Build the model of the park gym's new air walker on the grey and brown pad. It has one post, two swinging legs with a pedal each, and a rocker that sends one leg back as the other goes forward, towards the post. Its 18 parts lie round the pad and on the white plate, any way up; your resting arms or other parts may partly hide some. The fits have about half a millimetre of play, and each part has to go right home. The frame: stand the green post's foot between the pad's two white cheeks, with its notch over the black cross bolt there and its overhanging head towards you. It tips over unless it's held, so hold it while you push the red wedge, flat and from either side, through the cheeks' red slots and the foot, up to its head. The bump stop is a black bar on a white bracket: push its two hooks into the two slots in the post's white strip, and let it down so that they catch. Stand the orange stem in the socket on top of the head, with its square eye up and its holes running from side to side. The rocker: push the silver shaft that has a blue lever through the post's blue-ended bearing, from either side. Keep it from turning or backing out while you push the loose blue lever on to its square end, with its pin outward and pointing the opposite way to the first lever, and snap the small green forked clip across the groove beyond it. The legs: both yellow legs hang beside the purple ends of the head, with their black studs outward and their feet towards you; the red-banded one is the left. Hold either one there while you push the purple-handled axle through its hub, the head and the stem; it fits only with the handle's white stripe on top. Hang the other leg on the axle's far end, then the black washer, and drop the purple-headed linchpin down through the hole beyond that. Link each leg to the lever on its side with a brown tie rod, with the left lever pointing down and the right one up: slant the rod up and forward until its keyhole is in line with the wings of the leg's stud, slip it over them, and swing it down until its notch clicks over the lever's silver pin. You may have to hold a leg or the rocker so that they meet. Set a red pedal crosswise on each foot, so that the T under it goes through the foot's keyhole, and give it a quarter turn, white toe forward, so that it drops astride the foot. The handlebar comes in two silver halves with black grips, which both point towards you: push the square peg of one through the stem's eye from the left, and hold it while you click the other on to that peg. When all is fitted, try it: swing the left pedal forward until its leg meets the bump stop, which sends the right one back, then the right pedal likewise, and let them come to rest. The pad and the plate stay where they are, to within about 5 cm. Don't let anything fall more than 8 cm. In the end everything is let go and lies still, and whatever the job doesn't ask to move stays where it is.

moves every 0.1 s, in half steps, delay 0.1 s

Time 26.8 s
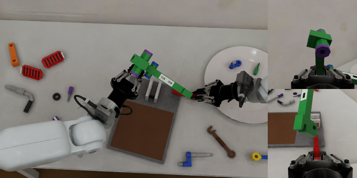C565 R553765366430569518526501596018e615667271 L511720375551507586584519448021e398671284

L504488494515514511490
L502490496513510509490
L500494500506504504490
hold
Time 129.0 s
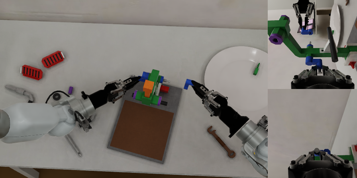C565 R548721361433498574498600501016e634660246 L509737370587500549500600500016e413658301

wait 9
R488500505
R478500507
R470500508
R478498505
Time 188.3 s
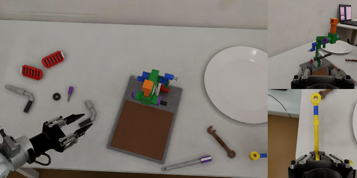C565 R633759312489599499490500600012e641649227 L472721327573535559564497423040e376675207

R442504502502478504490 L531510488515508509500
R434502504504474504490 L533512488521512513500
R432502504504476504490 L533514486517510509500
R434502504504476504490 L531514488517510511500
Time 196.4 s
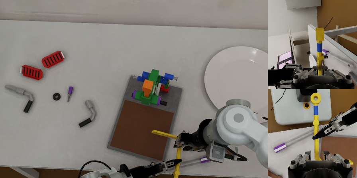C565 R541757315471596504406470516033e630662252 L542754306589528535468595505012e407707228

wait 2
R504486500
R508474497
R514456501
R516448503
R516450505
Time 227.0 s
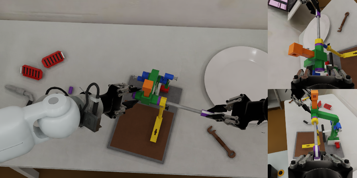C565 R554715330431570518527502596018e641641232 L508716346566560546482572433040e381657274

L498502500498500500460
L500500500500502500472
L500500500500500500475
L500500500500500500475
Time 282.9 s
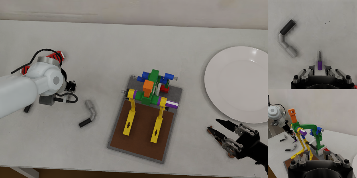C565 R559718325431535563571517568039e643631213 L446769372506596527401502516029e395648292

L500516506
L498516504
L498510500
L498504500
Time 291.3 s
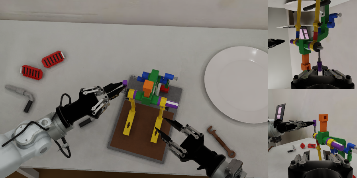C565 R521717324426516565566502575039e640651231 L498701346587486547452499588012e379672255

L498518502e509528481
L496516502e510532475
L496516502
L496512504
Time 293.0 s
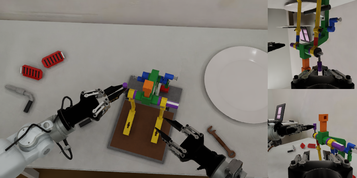C565 R521717324426516565566502575039e640651231 L498704346587484548452501588012e382680251

L496500502500500496490
L496498502500500496490e513526479
L498500500498500494490e516532473
L496500500498500494490
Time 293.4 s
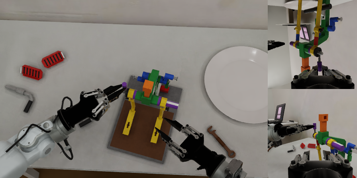C565 R521717324426516565566502575039e640651231 L498704346586482548452503588012e383683248

L496502500
L498504500500500496490e517526479
L500506500e520532475
L498512500
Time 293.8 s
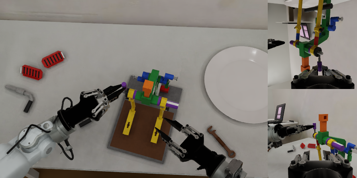C565 R521717324426516565566502575039e640651231 L498704346586480548452504588012e385687245

L496508502500500502490
L498508500500500504490
L500508500500500506490e513520477
L500510500e516524471
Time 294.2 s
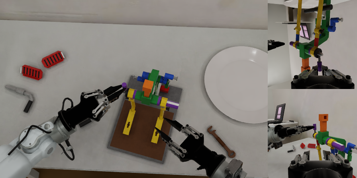C565 R521717324426516565566502575039e640651231 L498705347586481547452503588012e387689243

L498512498498498502490
L498514498498500504490
L500514498498500506490
L500516498498500506490e509514481
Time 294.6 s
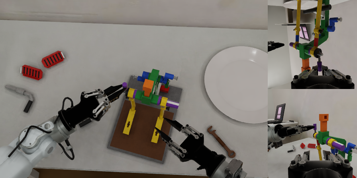C565 R521717324426516565566502575039e640651231 L498705347586482548452501587012e389692241

L500516498498500506490e513518479
L500518498496500504490
L498518498496500504490
L498518498
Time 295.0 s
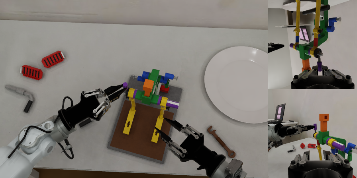C565 R521717324426516565566502575039e640651231 L498705347586483548452499587012e390693239

L498518498
L498518498
L498518498
L498518498
L498518498
L498518498
L498518498
L498518498
L498518498
L498518498
L498518498
L498514498
L498510498
L498506500
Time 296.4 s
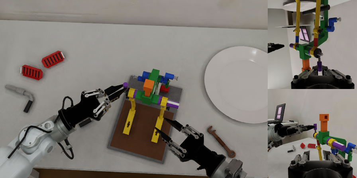C565 R521717324426516565566502575039e640651231 L499705347586484548451499587012e390693239

L498502500
L498498500496502500490e509512487
L498494500e511514485
L496494500
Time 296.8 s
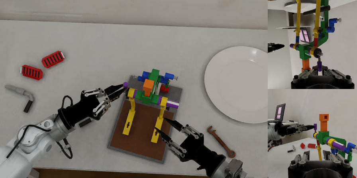C565 R521717324426516565566502575039e640651231 L498705347587486547452500588012e390693238

L494496500500500496490
L492498501500500494490
L492500501498500494490
L492502503498500494490e517518487
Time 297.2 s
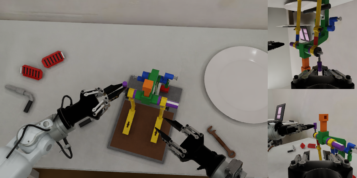C565 R521717324426516565566502575039e640651231 L498704347587484547452501588012e391695237

L492502503e521520485
L490502503498500494490
L488502503
L490502503498500494490
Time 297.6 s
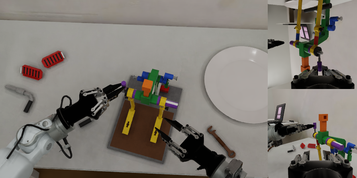C565 R521717324426516565566502575039e640651231 L497704347586482547453504588012e394697235

L490502503e517514487
L492502503e515514487
L492502503
L494502500
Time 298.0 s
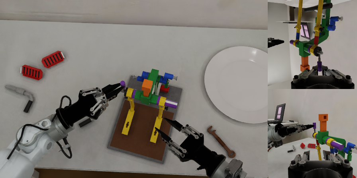C565 R521717324426516565566502575039e640651231 L497704347586480547453505588012e395699234

L494502500
L494500500
L496500502
L496500502
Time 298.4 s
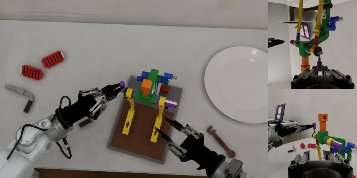C565 R521717324426516565566502575039e640651231 L496704347586480547453505588012e395699234

L496500502
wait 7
L502500502
L506502500
L508506499
L508510497e518514493
L506510498e517514491
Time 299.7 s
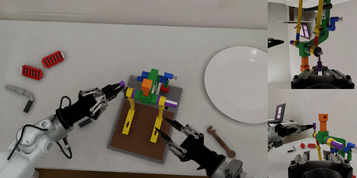C565 R521717324426516565566502575039e640651231 L496704347586480547453505588012e396699234

L506508498
L508508497500500504490
L508510495
L508508495500500504490
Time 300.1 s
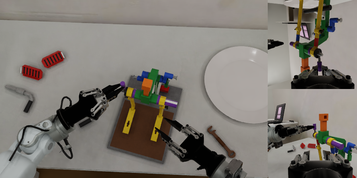C565 R521717324426516565566502575039e640651231 L497705348586481548452505588012e398701233

L508506495500502506490
L508504495e508506493
L508502495502502504490e512508493
L508500495
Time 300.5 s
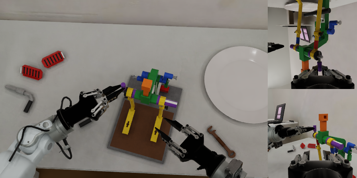C565 R521717324426516565566502575039e640651231 L497707347586483547452503588012e398701232

L508502495502500504490
L508502495
L508502495500502504490
L508502495
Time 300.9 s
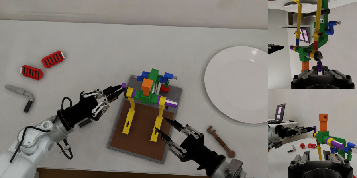C565 R521717324426516565566502575039e640651231 L497707347586484548452501588012e399702232

L508500495
L508500495
L506500496
L506500498
L504500498
L504500498
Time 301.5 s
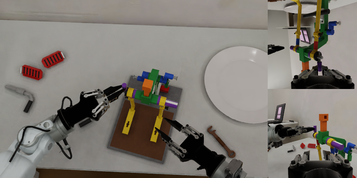C565 R521717324426516565566502575039e640651232 L498707347587485547452501588012e398701232

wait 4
R491508509496504496500 L502502498500500500523
R483518515491508491500 L500502498500500500523
R464522524487512487500 L500500500500500500519
R454526531485516485500 L498498500502500500505
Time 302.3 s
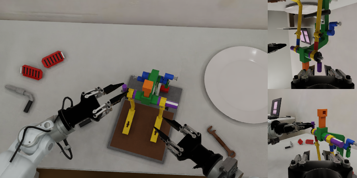C565 R520721326430524567570501572039e639653234 L498707347587486547453501588031e398701232

R442526534483518483500
R440528532481518481500
R436522532483516481500 Le510508493
R436522536485516481500 Le512508493
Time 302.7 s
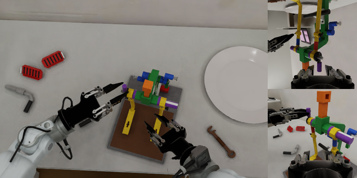C565 R514731333447545572580499560039e632663245 L498707347587486547453500588033e398701232

R444520540485516483500 L483504491
R455522541485514483500 L467508482
R468514538491510487500 L448512477496496500500
R478506532495508492500 L440512476496492500500
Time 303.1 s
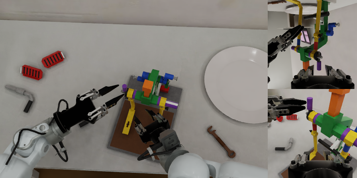C565 R507737341463560571586493551039e620673259 L493708345587486547452500588033e397700228

R491504517498504496500 L437520482490484501500
R493498509 L433526492484476501500
R498498504 L456520495488482501500
L456518495488482501500
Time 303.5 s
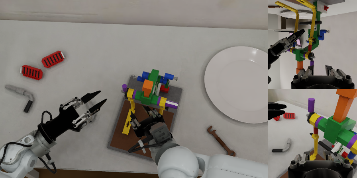C565 R505738343466562571587492549039e616675263 L481713342580490559442507581033e392696219

L444522498484474501500
L453520493486480501500
Re499490512 L455518491488480499500
Re499490512 L440522498486474501500
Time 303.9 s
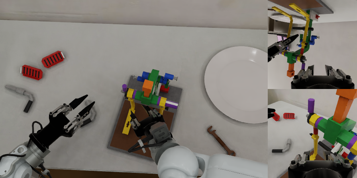C565 R505738344466562571587492549039e616675264 L471718342570497571430514570033e389692211

L453520493486480501500
L453516493488482501500
L439520494484476501500
L452520495486480501500
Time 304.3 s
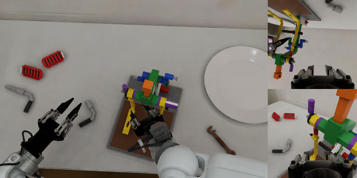C565 R505738344466562571587492549039e616674265 L460723342557506582419520555033e388689203

L453516493488480501500
L439520494486474501500
L453516493488480501500
L453516493488480501500e497484480
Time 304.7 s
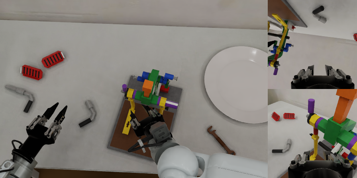C565 R505738344466562571587492549039e616674265 L449728341543515589411524539033e387685197

L439520492484474501500
L453518491486482501500
L453512493488480501500
Re499492508 L439520492486474503500
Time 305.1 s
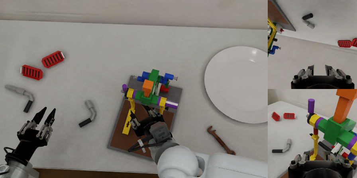C565 R505738344466562571587492549039e616674265 L438732340529525592406527522033e387683194

Re499492508 L453514491488480501500
L451514491488480501500
L439518490486474501500
L451514489488480501500e501496492
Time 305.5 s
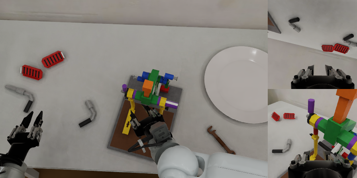C565 R505738344466562571587492549039e616673266 L427737338513535593404526503033e388682190

L451512489488480501500e498494496
L439518490484476503500
L451514491488480501500
L449510491490480501500
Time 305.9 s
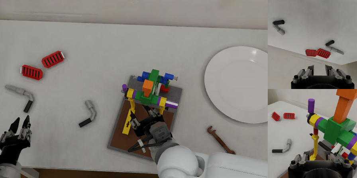C565 R505738344466562571587492549039e616673266 L416741335497544590404525485033e389682189

L437514488486476503500
L449510491488480503500
L449510491488478501500
L439514488486474501500
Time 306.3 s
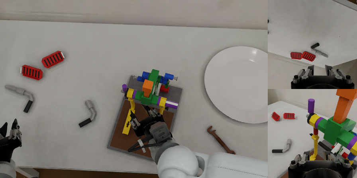C565 R505738344466562571587492549039e616673266 L405745333483553583408521468033e391684189

L447508491490480501500
L447510489488480501500e503510512
L435518484484474501500e503514518
L443510492488480503500
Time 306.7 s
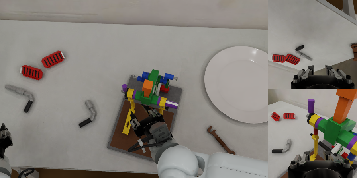C565 R505738344466562571587492549039e616673266 L393749330470561573414516451033e392687191

L443512490488480503500
L437516482486476503500
L445512488488478501500
L453510489490482501500
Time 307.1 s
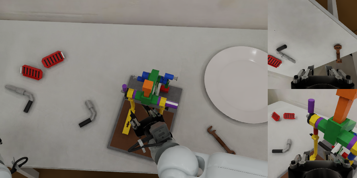C565 R505738344466562571587492549039e616673266 L382752327458567561423509437033e393690195

L457508491492484501500
L463508490492486501500
L471506492494488500500
L476506494496490500500
